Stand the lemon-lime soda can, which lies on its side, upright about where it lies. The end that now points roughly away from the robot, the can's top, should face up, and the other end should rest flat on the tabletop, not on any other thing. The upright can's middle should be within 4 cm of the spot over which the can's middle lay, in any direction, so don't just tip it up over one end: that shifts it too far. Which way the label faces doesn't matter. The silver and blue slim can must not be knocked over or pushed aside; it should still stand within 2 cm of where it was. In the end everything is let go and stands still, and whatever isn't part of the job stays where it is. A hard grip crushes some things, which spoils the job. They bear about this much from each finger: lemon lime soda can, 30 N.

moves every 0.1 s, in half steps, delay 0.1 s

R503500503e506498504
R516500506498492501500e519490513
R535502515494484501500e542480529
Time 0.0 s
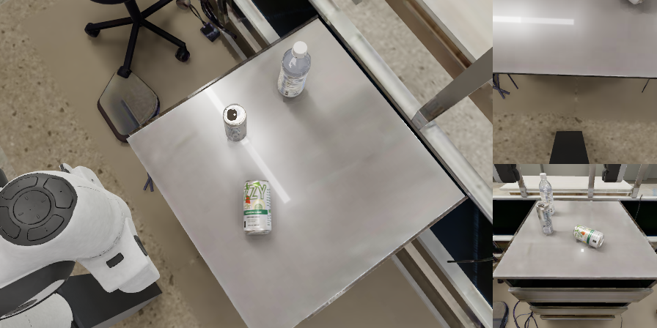C577 R449661259498600498559499419079e359573193

R558508526490474502500e572470551
R585520536486464502500e607460576
R609538547481454506500e640456601
R629556556477448508500e667460620
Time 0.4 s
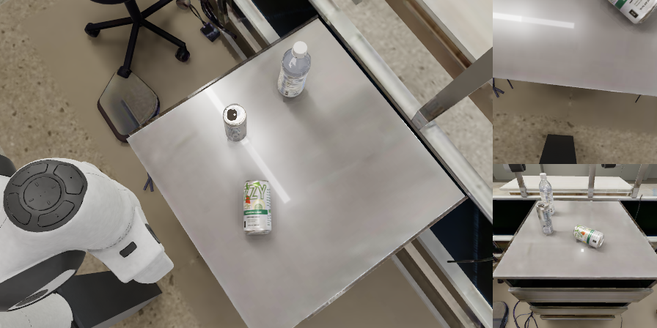C577 R455660262500600496567497426079e364571197

R644576560476444511500e688474634
R653596562475440513500e700492644
R657614560474438514500e703514647
R654630558474436514500e700538644
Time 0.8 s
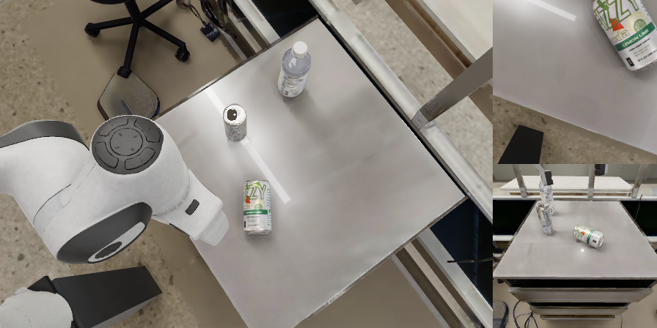C577 R472668270500599486585492448079e385567212

R647642554474436514500e688558639
R635648546476438515500e674574627
R621648539478442514500e653586615
R603640532480448514500e631588601
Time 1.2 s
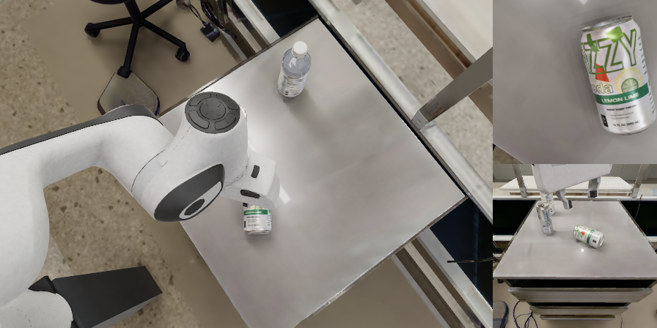C577 R491687277500597475597494476079e409573230

R585624527481454511500e606584584
R566600520484462509500e581574567
R549570515489472505500e554554546
R535538508493482503500e530534528
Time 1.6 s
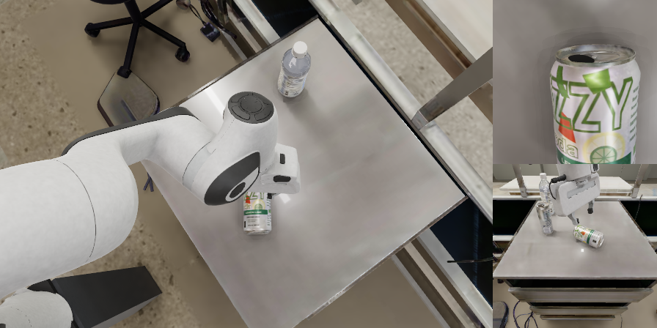C577 R501704281499595468600500497079e424583241

R523516503496488500500
R515504500496490500500
R512502497496492500500
R509504496496492500500
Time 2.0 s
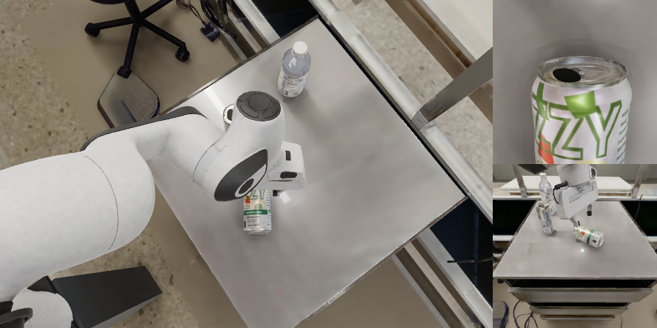C577 R504707282499594467600501500079e427586243

R506504495496494500500
R505506496496494500500
R504506498
R502506499
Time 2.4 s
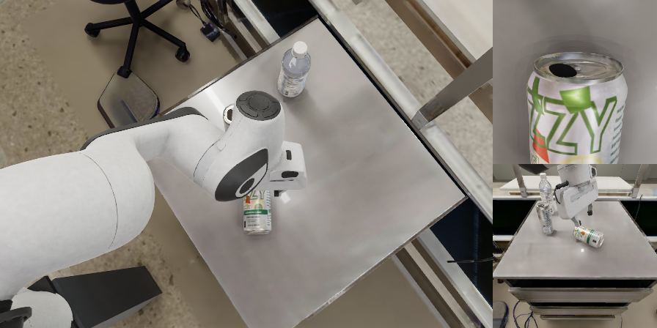C577 R505707282501594466600500503079e427586243

R503504501
hold
hold
hold
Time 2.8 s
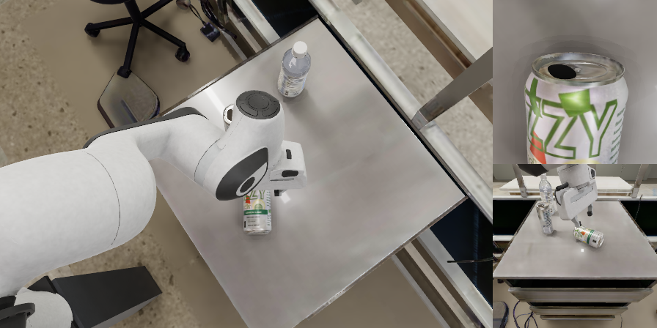C577 R505708282501594465600500504079e428587244

hold
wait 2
R497526512500504500500
R497548523500506500500
R497560528500508500500
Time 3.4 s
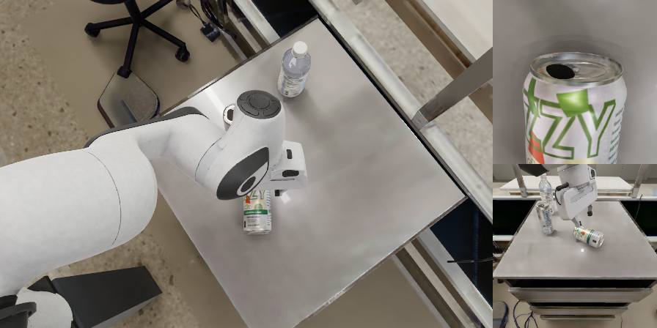C577 R505708282501594465600501504079e428587244

R499568527502508499500
R502564523503508497500
R504556518505508496500
R504544514505508496500
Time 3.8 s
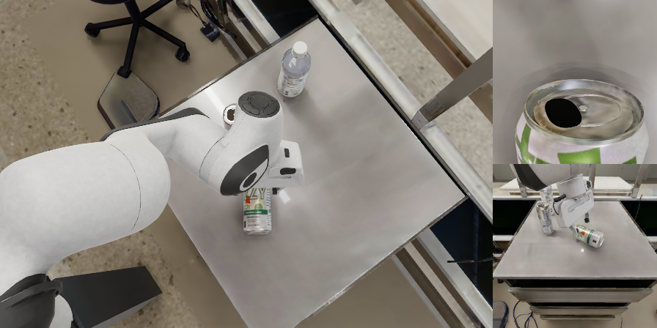C577 R504717284499593464600502503079e431592248

R503534512505508496500
R503526512503506497500
R502522510503506497500
R502522510505506496500
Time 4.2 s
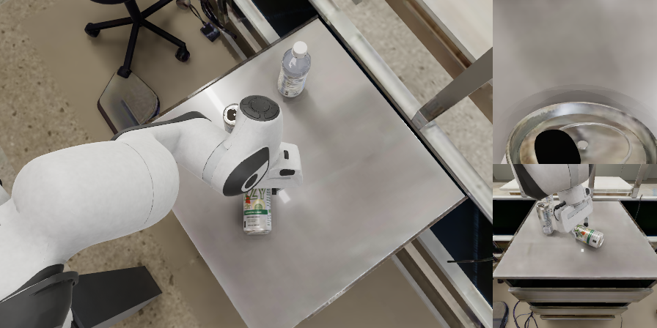C577 R505722285499593464600502503079e434595250

R500524511505506496500
R500522511505506496500
R500516509503508497500
R502512510503508497500
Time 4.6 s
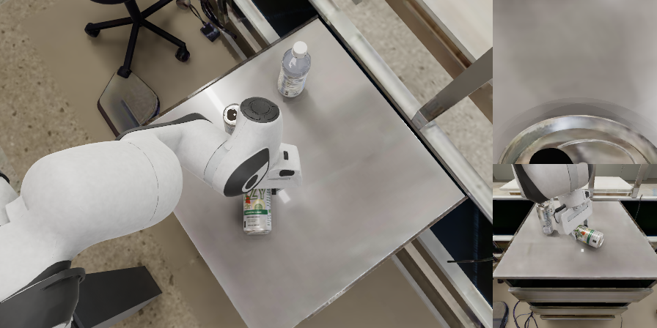C577 R505725285499593464600502503079e434597250

R502506510504506494500
R501504508505506496500
R500504509503506497500
R499504507503506497500
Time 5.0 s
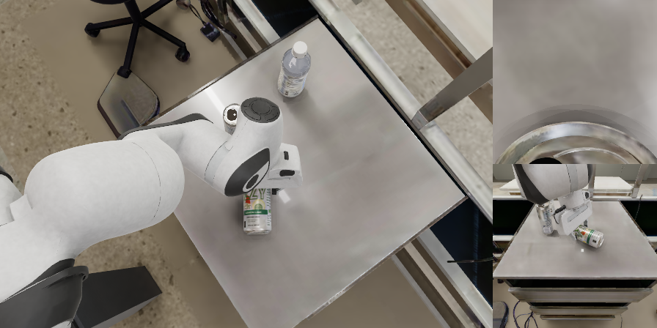C577 R505725285499593464600502502079e435597251

R499504507503506497500
R498504505
hold
hold
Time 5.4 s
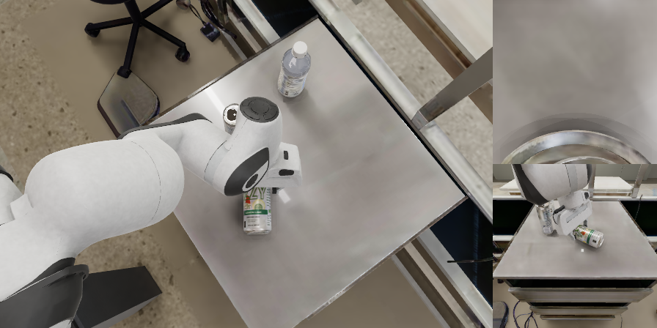C577 R505726286500594465600500500079e435597251

hold
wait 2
R499498498500500500483
R499498498500500500483
R499498498500500500495
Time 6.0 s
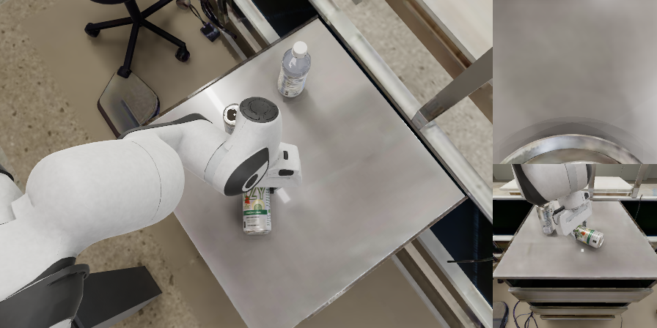C577 R505726286500594465600500500065e435598251

hold
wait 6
R497480499505498502495
R496460500511496504495
R494438501526490510495
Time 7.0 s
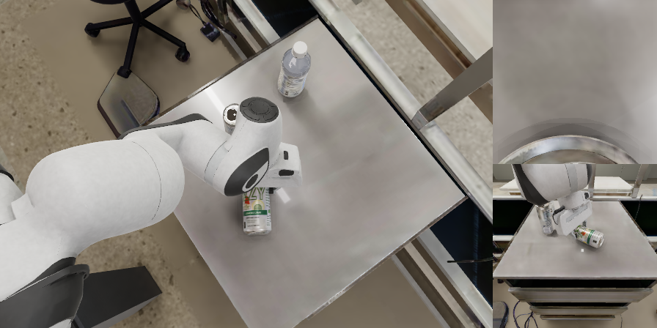C577 R505726286500594465600500500064e435597250

R490420498541484517508
R485418491549480522500
R483424486553480520500
R480442485553480520500
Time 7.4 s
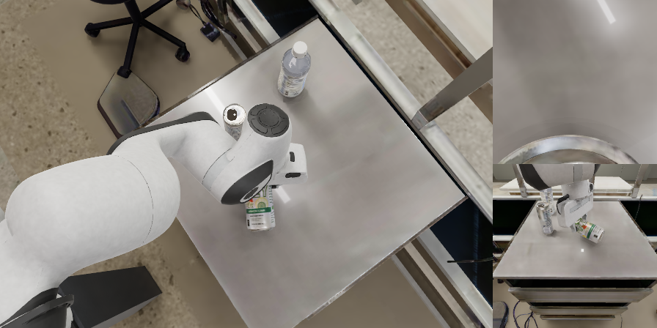C577 R506717288496598482600506506064e434592244

R479460488553478520500
R478474490553478520500
R481478493555478519500
R485480491554478517500
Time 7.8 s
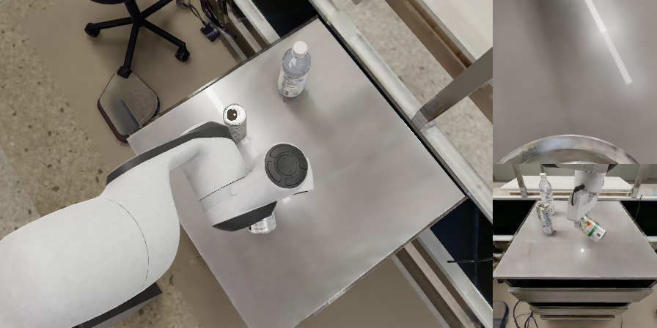C577 R505711286486599507598513517064e434587233

R488478492556478516500
R490476492554478517500
R489476494554476517500
R491476495555476519500
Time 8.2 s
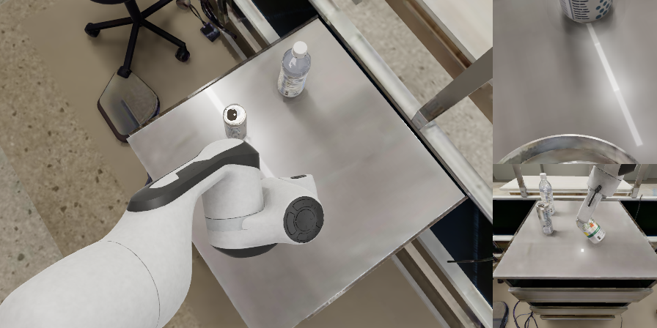C577 R504709283476592530594515530064e436586224

R496476500557476518500
R501478502559478519500
R509478505561478518500
R513480505564478519500
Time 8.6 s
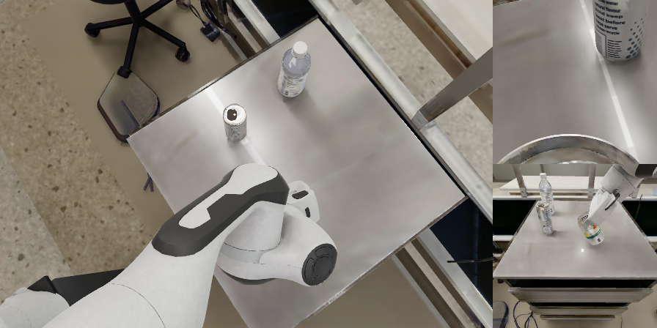C577 R501707280464580548589515543064e439588216

R518482505564480519500
R520486506566480519500
R522488505566480519500
R522490505566482519500
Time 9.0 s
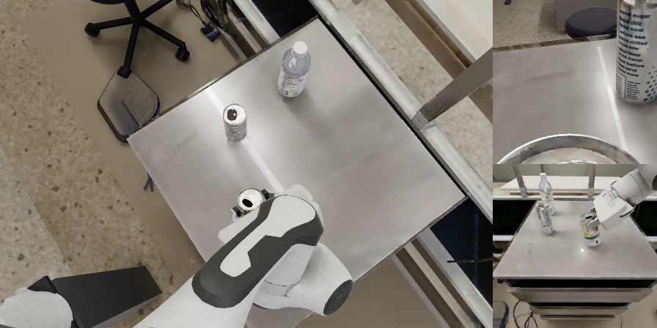C577 R501705278451562562583511555064e445594208

R524492504566482519500
R526496508552488514500
R525500511538494507500
R522502514525498502500
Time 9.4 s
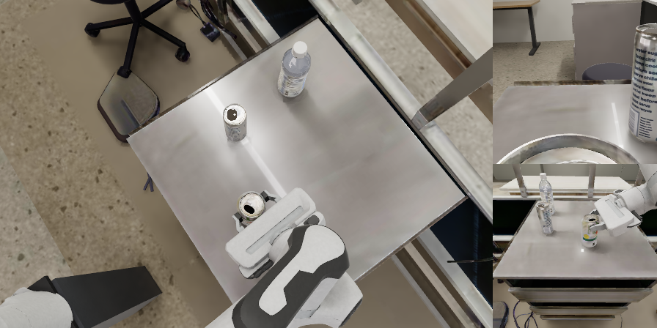C577 R501707277441541569577506563064e452604201

R517502514517498499500
R515506513514498496500
R513506509514498496500
R513506509512500497500
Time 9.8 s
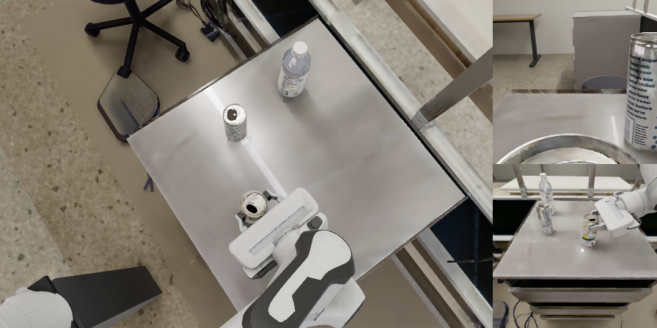C577 R502707277440537571577504563064e454607200

R512504508512500497500
R512504508512500497500
R512504508512500497500
R512504508512500497500
R512504508510500498500
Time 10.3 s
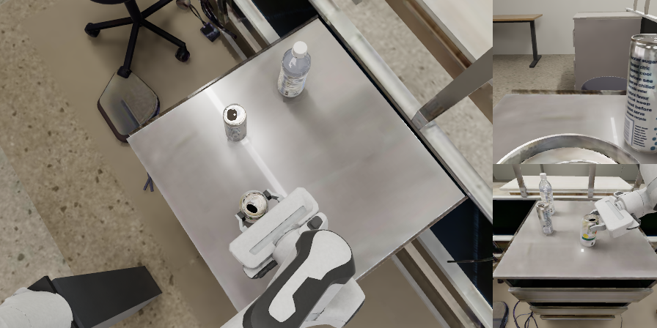C577 R503707277440537571577503564064e454608200

R509504505508500499500
R505504502
R504506500
R502506499
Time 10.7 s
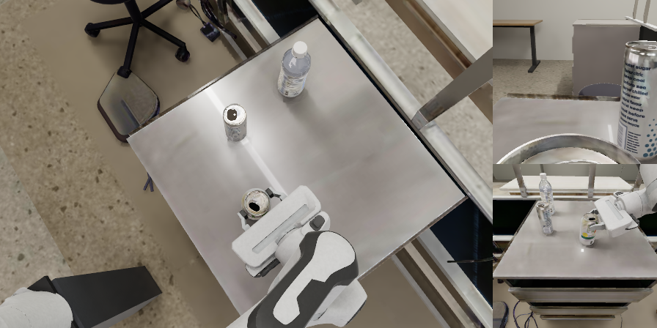C577 R504707278440534572577501564064e455610199

R502506499
R499506498
R499506498
R499506498
R499506498
R499506498
R499506498
R499506498
R499502498
R499500498
R499500498499500498515
R499500498499500498515
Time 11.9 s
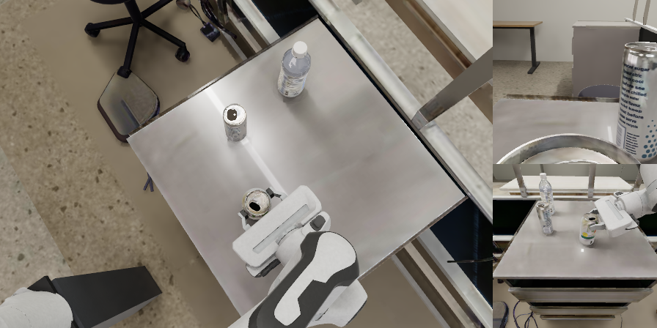C577 R504707278440534572577500564066e455610199

R499498498499500498511
R499492498
R500486496
R502484495
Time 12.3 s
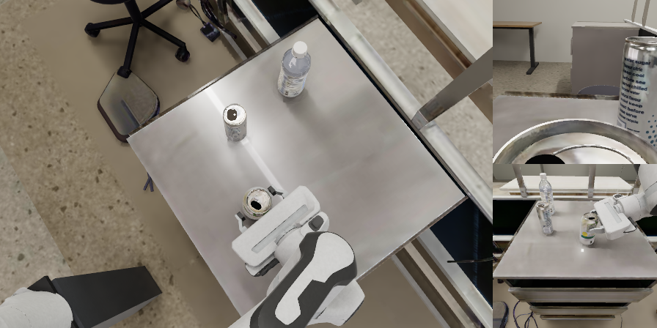C577 R504709279440533573577499564079e456611199

R517456475
R532430455
R549398429
R560380414
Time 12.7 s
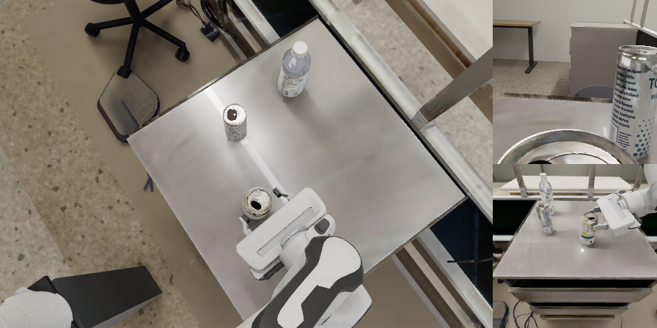C577 R507705276441533573577497564079e455610198

R542410433493500503500
R520448458493498503500
R498484486491496504500
R487504500494494505500
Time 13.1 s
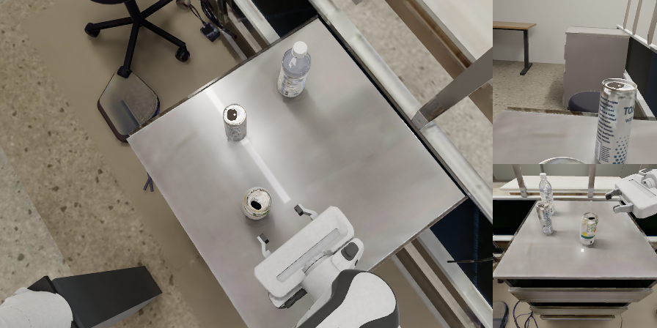C577 R515691266443534575578496562079e452605195

R486508502492494506500
R486508502492496506500
R489508500494496505500
R493508499
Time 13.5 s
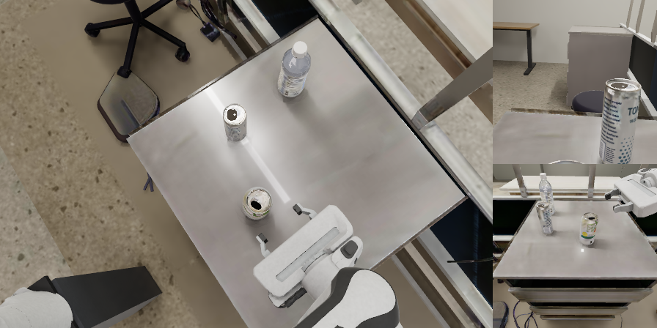C577 R515691267441534573578498563079e452605195

R494506496
R498504496
hold
hold
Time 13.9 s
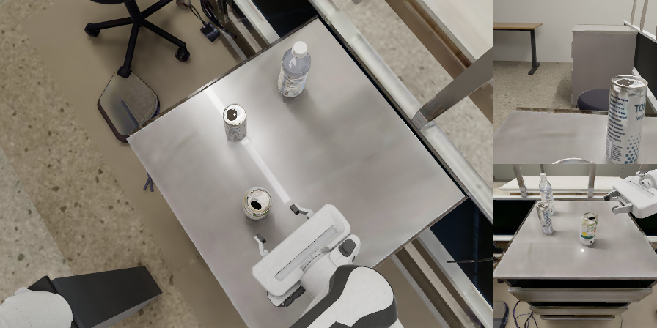C577 R514692267440534572577500564079e452606196

hold
hold
hold
hold
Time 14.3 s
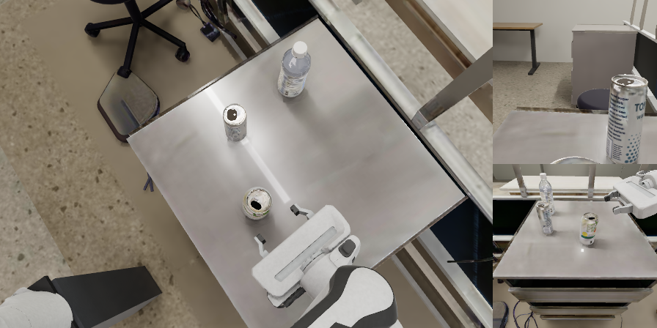C577 R514692266440535572577500564079e452606195

hold
hold
hold
hold
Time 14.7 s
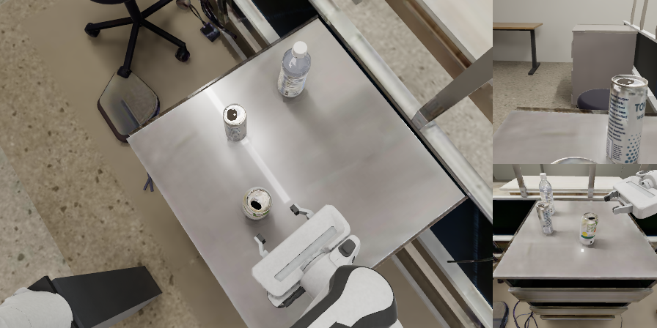C577 R514692266440535572577500564079e452606196

hold
hold
hold
hold
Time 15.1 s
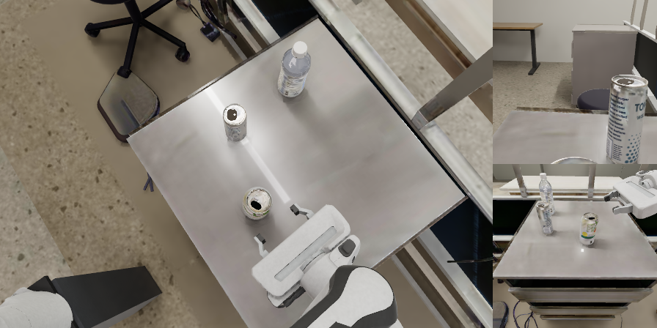C577 R514692266440535572577500564079e452606196

done
